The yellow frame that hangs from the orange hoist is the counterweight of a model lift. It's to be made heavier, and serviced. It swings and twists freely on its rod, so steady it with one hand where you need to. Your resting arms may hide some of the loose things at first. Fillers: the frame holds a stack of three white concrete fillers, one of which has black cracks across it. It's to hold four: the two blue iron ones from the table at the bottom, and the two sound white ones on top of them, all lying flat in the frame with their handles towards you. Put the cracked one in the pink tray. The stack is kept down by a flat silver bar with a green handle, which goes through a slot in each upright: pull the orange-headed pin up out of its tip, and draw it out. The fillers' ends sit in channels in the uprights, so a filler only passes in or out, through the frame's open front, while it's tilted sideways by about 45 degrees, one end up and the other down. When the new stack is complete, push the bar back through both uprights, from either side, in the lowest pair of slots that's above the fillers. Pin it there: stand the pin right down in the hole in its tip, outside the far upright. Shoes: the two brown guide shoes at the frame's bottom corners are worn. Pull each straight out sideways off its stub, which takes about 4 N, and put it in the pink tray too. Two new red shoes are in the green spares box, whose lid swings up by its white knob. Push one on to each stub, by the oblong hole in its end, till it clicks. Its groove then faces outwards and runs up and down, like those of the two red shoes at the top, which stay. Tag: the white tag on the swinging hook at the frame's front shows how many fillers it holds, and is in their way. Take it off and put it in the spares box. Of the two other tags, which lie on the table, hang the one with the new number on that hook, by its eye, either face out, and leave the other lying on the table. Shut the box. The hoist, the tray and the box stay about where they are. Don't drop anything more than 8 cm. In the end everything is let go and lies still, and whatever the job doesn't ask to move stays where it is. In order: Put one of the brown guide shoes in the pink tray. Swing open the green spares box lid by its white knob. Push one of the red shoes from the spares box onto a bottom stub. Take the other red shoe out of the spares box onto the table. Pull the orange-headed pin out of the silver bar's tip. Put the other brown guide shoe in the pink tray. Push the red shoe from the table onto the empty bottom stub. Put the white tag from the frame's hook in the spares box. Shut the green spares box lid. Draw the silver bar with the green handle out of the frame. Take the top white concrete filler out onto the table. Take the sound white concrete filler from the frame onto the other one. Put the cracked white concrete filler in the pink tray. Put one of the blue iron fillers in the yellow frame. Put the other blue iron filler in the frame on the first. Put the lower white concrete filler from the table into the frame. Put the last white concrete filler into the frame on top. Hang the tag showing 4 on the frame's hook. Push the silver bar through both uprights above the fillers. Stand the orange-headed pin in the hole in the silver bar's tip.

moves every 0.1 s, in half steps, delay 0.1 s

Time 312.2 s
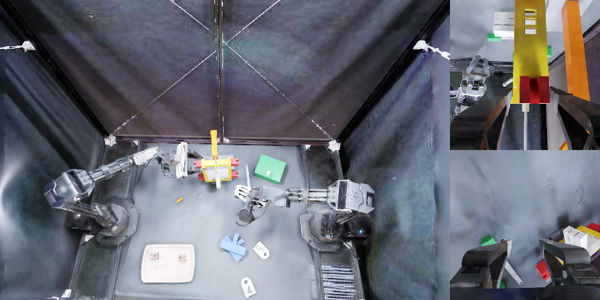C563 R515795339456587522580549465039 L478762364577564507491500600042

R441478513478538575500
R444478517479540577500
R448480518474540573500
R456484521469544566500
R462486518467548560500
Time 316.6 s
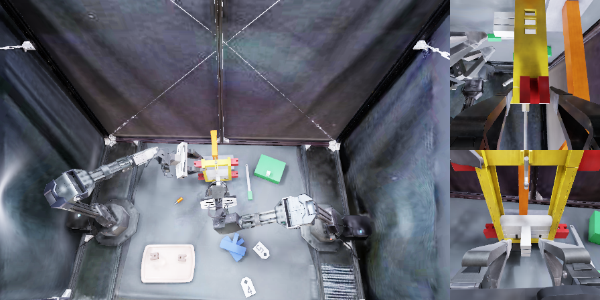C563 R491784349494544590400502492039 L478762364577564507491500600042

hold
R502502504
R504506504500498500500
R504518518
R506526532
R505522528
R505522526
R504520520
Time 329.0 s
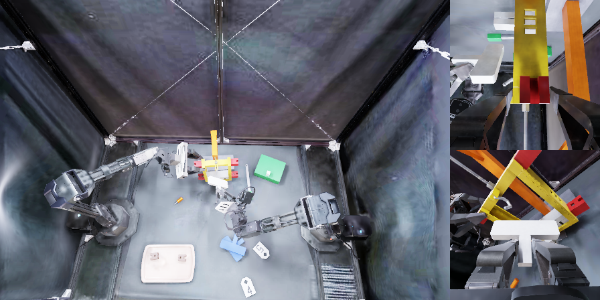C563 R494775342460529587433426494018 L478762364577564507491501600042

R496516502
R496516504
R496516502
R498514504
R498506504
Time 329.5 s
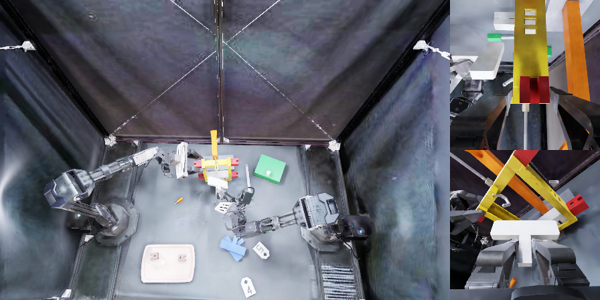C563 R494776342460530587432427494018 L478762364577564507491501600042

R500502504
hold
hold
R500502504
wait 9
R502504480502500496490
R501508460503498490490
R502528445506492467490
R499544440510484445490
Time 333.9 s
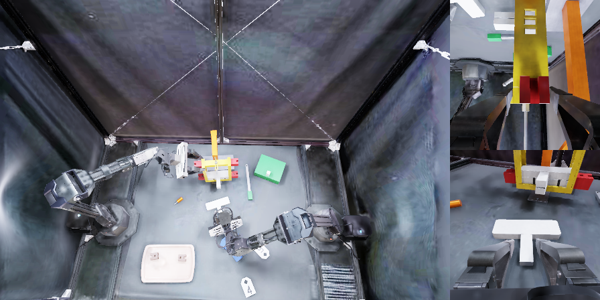C563 R493806326470545584406500466031 L478762364577564507491501600042

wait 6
R500496500
R500496500
R498472498
R498448498
R497428529502510500508
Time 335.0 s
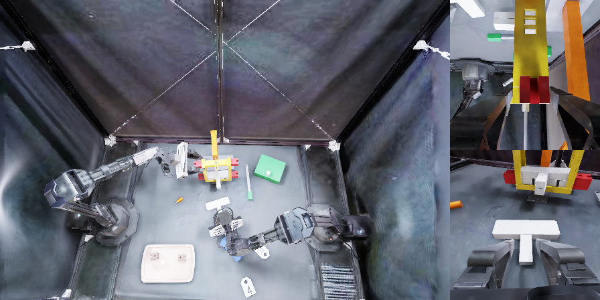C563 R493804326470545584406499466031 L478762364577564507491501600042

R498424557504522498508
R497434579504528498505
R497448583502528500500
R496460569500522500500
R494466553500516502500
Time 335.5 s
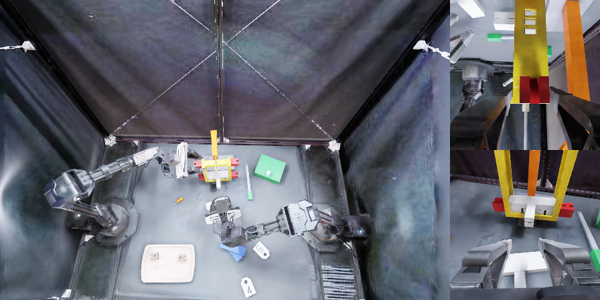C563 R493792339484544589402503481039 L478762364577564507491500600042

R494474537500512502500
R494482535500510500500
R493488531500508500500
R495492531500508500500
R497496529500508500500
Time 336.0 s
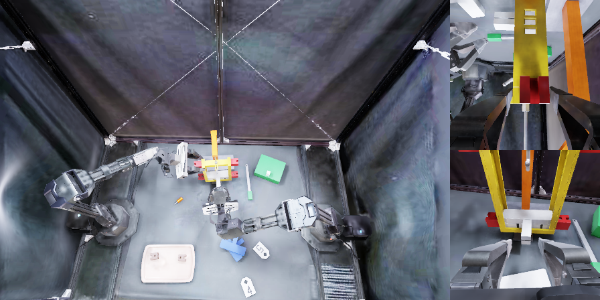C563 R492788345489544589401502487039 L478762364577564507491500600042

R497498527500506498500
R495502523
R495504525500506498500
R496506521
R498508516
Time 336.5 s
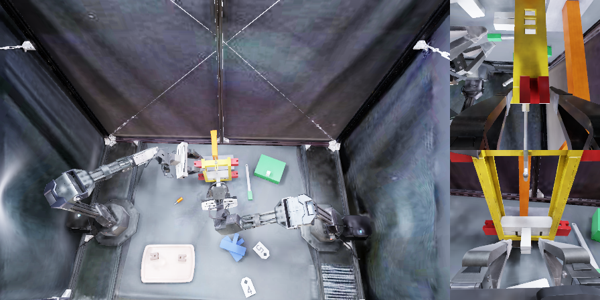C563 R492786349492544589400501490039 L478762364577564507491500600042

R499508510
R499510508
R499510508
R499510508
R499508508
R499508508
R499510508
R499506506
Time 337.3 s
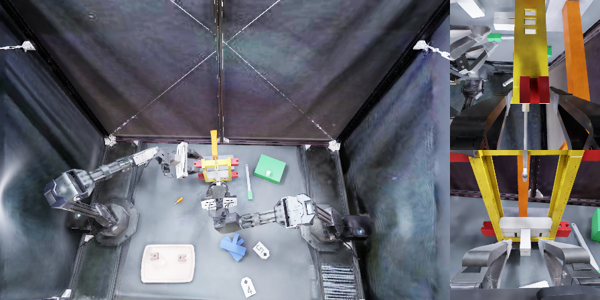C563 R492787350493544590400502491039 L478762364577564507491500600042

R498502502
hold
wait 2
R500504500
R502506502500498500500
R502516514
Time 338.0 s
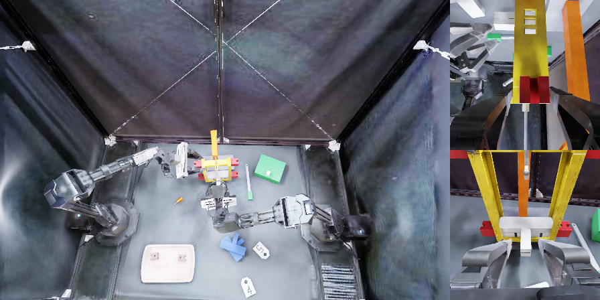C563 R492788350494544590400503492039 L478762364577564507491500600042

R503522526
R505522526
R505520524
R504516520
R504516518
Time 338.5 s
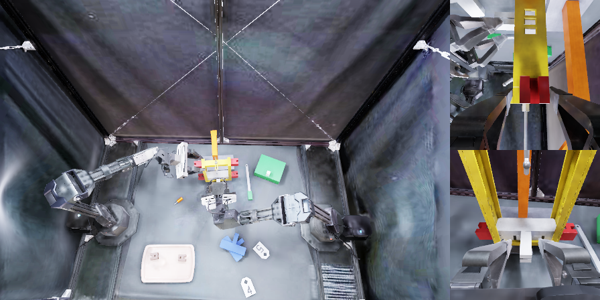C563 R491791354493544590400502491039 L478762364577564507491500600042

R504512514
R504512514
R503510512
R504510514
R503504510
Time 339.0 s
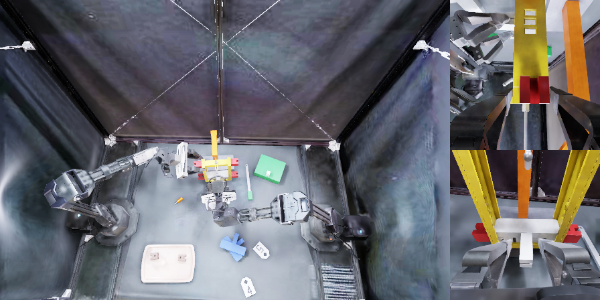C563 R491792358493544590400503491039 L478762364577564507491500600042

R501498506500502500500
hold
hold
hold
hold
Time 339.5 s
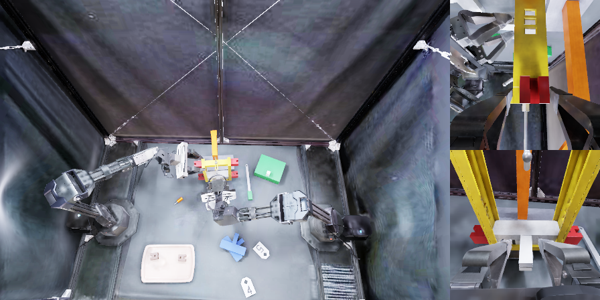C563 R491792358494544590400503492039 L478762364577564507491500600042

R502500500500500500461
R502500500500500500461
R502500500500500500475
R500498500500500500483
R502500500500500500483
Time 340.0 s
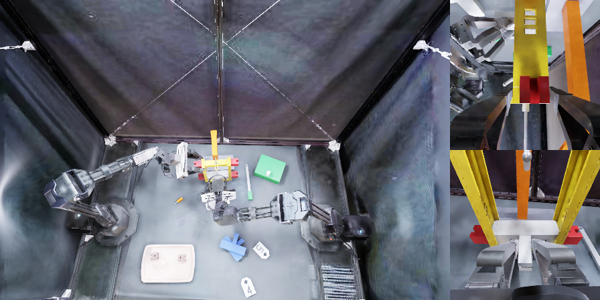C563 R491792358494544590400503492018 L478762364577564507491500600042

R500500500500500500483
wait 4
R500494498500500504490
R500488498499500506490
R500482500499500508490
R500474498499500510490
R500472498500500514490
R502470502500498516490
R502472502500498516490
R500472500500498516490
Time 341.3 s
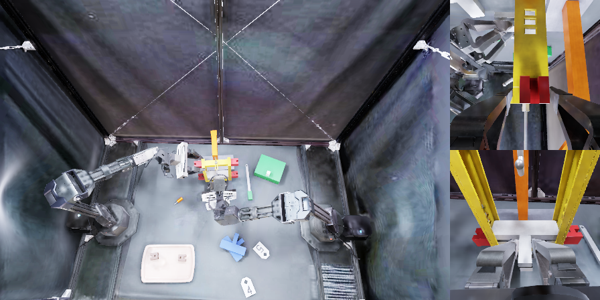C563 R491791358491544589400497492018 L478762364577564507491500600042

R500472500500498516490
R502474502500498516490
R502472502500500516490
R502474500500500516490
R502474500500498516490
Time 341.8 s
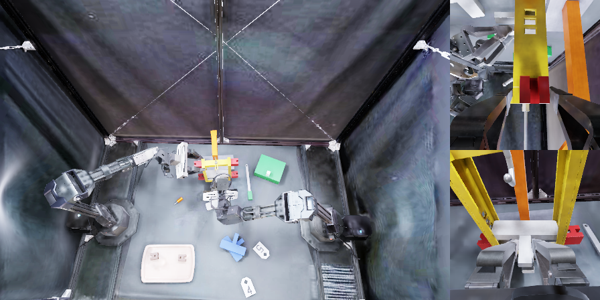C563 R491789358487544589401488492018 L478762364577564507491500600042

R502476500500498516490
R500474500500498518490
R502476502500500516490
R502476500500498516490
R502476498500498516490
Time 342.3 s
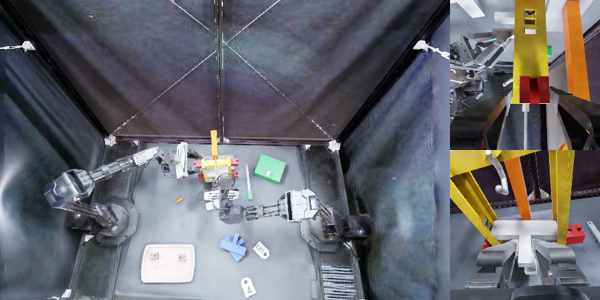C563 R491787358482543588403477492018 L478762364577564507491501600042

R502478500500498516490
R502478500500498516490
R502480500500498514490
R502478500500498514490
R502480500500498516490
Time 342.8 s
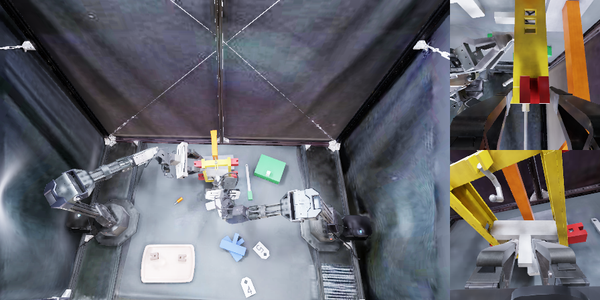C563 R492786358478542588405469492018 L478762364577564507491501600042

R504478500500500516490
R502480498500498514490
R502480498500498514490
R504480500500498516490
R504482500500498516490
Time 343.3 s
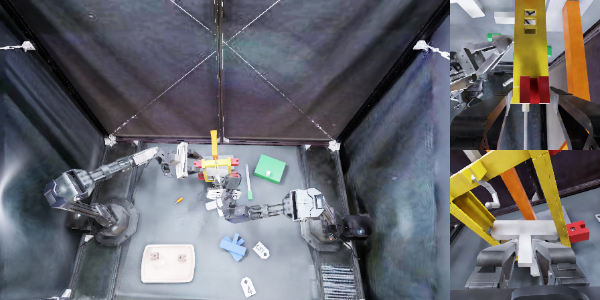C563 R492785358474540588409459492018 L478762364577564507491501600042

R502482500501498510490
R502484500
R502486498
R504486500
R504486500
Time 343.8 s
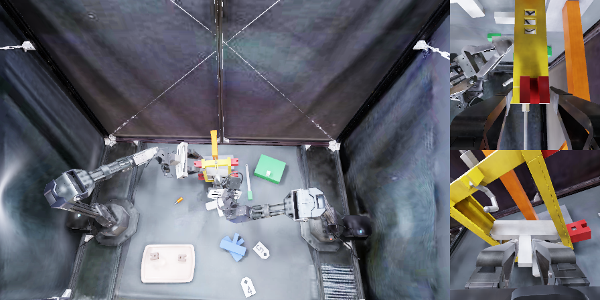C563 R492783358472539588411455492018 L478762364577564507491501600042

R502490500
R502492500
R502492500
R502494500
R502492500
R502492500
R502494500
R500494500
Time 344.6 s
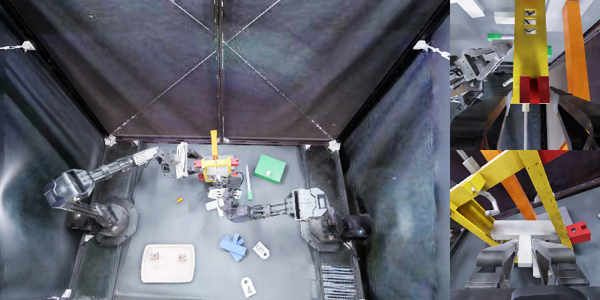C563 R492783358472539588411455491018 L478762364577564507491501600042

R500494500
R500494500
R500494500
R500494500
R500494500
R500494500
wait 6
R502500500500500504490
R500498500499500508490
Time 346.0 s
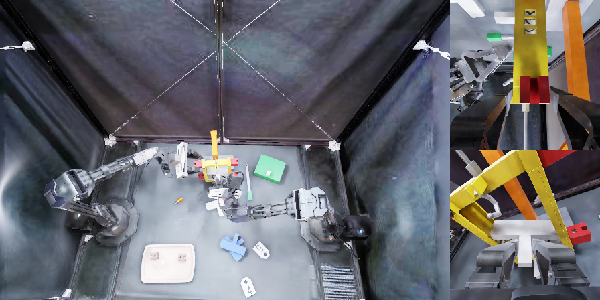C563 R492782358471539588412454491018 L478762364577564507491501600042

R500498500499500510490
R500496498499500512490
R500496500499500512490
R502496500499500512490
R500496500499500512490
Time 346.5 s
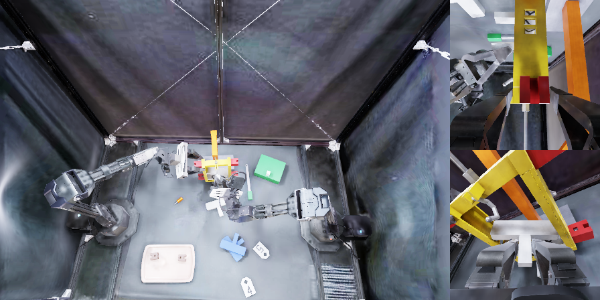C563 R492781358468537587416446492018 L478762364577564507491501600042

R500496500499500512490
R500496500499500510490
R500496500499500510490
R500498500499500512490
R502498500499500512490
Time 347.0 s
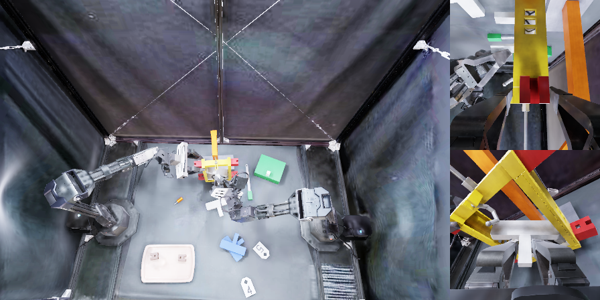C563 R492780358464534587422438493018 L478762364577564507491501600042

R502498500499500512490
R502498500499498510490
R500498500499498510490
R502498502499500510490
R502498502499500510490
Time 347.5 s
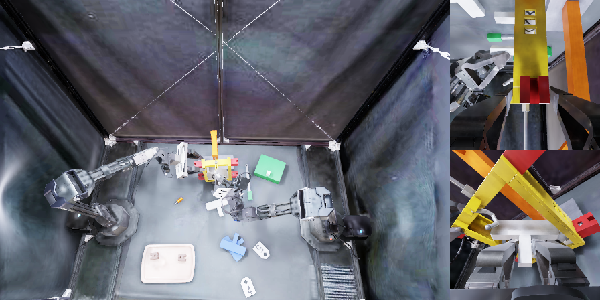C563 R493779357461532586428431493018 L478762364577564507491501600042

R502498502499500510490
R502500482501500508490
R504500463
R504506447
R501508441500500498490
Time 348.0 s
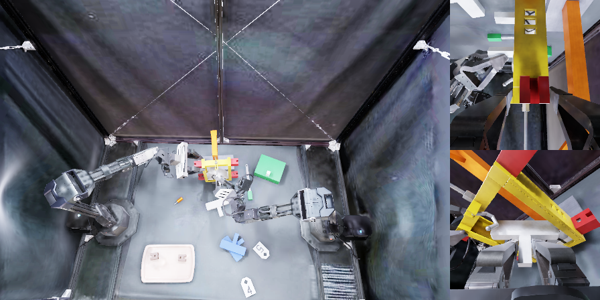C563 R493779355460529587433427493018 L478762364577564507491501600042

R501508458
R501508470
R499508474
R499508472
R497508472
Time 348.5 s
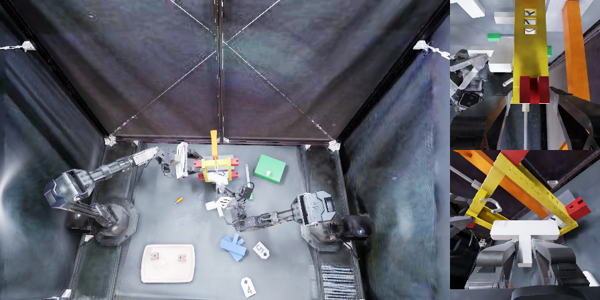C563 R494779347460530587433426494018 L478762364577564507491501600042

R495508474
R493510477
R496510478
R496514484502502496490
R497516492501502494490
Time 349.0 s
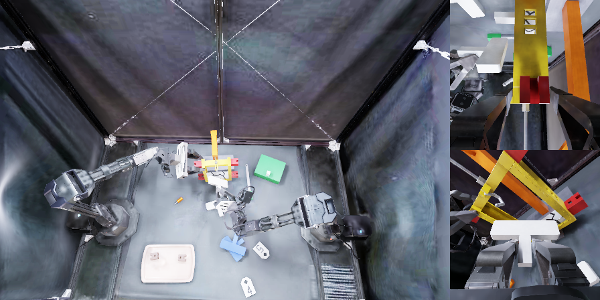C563 R494779343460529587433426494018 L478762364577564507491501600042

R496516496501500494490
R496516496
R496516496
R496516496
R496516496
R496516496
R496510496
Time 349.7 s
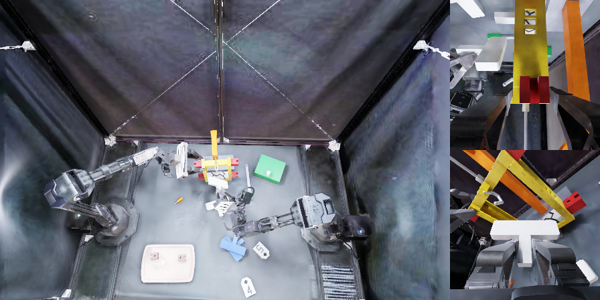C563 R494780343461530587432427494018 L478762364577564507491501600042

R498504496
R500502496
hold
hold
hold
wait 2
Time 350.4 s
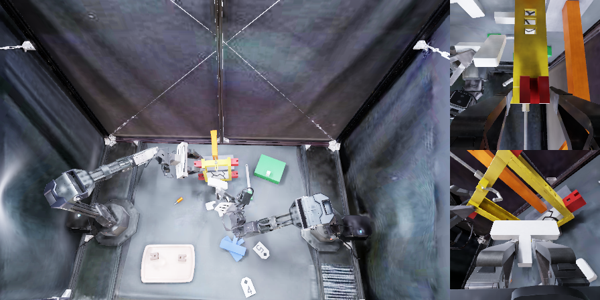C563 R494781343460530587431428493018 L478762364577564507491500600042

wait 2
R502502482502500496490
R502504464503500492490
R501518452507494469490
R501530452512488448490
R499538460513484436490
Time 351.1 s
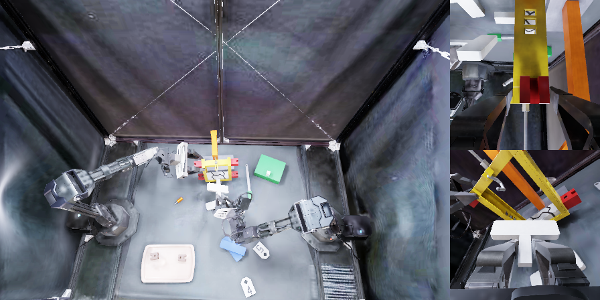C563 R494782337462532587422438489018 L478762364577564507491500600042

R500544464513482434490
R500548466511482434490
R498550466511482434490
R497556472506486451490
R498562480504490467490
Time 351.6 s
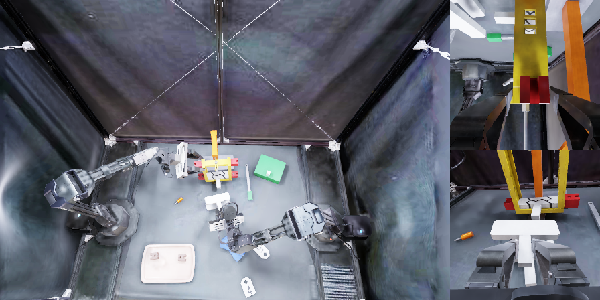C563 R493793328468541586405488471018 L478762364577564507491500600042

R499552490502494484490
R500540496
R498520498
R498506500
R496500500498500504515
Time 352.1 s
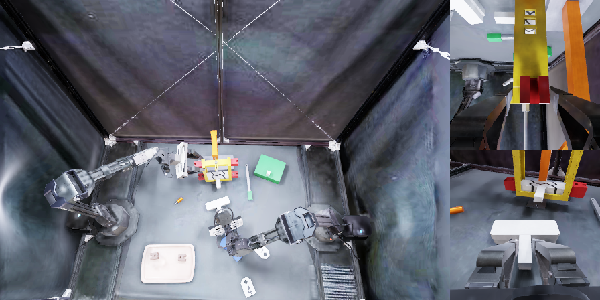C563 R493802326470543585406501467018 L478762364577564507491500600042

R498498500498502504515
R498498500498502504512
hold
hold
hold
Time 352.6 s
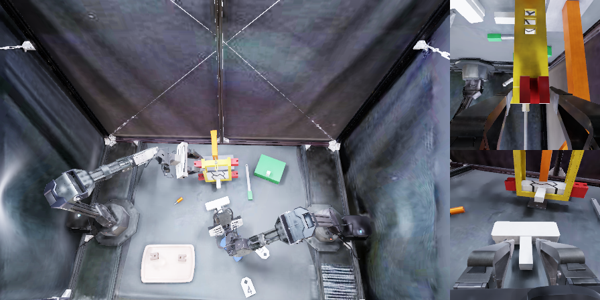C563 R493802326470542585406500467031 L478762364577564507491500600042

hold
hold
hold
hold
hold
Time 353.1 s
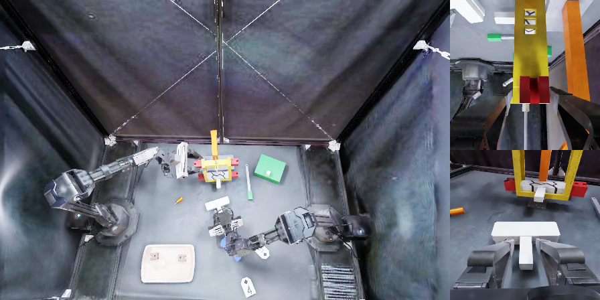C563 R493802326470542585405499467031 L478762364577564507491500600042

R500480500498500500508
R500458502500500500508
R497444529500508500505
R496440557500518500500
R497452561500520500500
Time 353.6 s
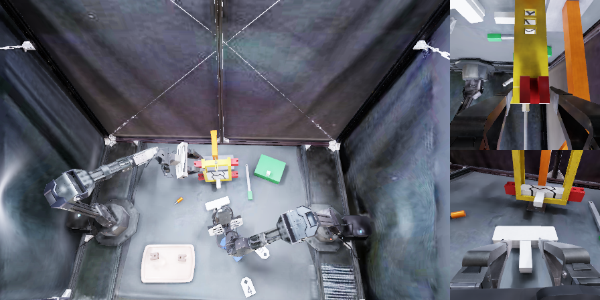C563 R493799328472543586405501469039 L478762364577564507491500600042

R498462569500522502500
R497468563500518502500
R496474557500516500500
R498480553500516498500
R499486542500512498500
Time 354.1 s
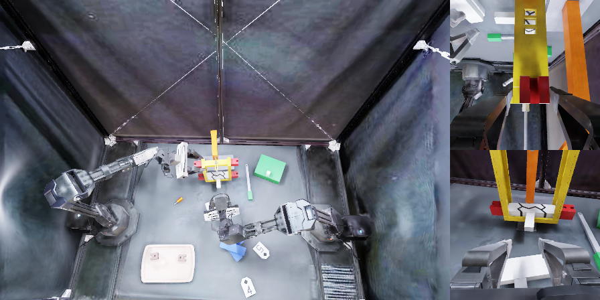C563 R492793341485543589402501483039 L478762364577564507491500600042

R500494534500510498500
R499498528500506498500
R501498526500506498500
R501498524
R501498524500506498500
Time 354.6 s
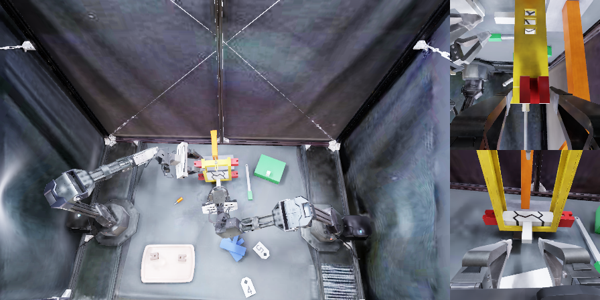C563 R492792346490544589401502488039 L478762364577564507491500600042

R499498524
R499498522500504498500
R500498516
R499498510
R501498508
